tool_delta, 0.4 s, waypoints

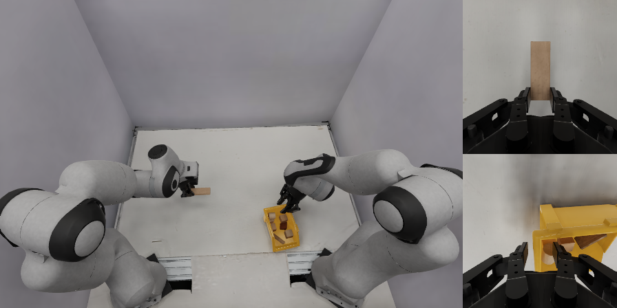R 238 1088 433, -42 88 -22, 22 -13 -97, 37. L -171 1038 490, 23 97 2, 3 2 -100, 28. Camera 1168, 1 84 55, 100 -1 0

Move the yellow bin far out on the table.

R503496502500502499501 L500500500500500500472
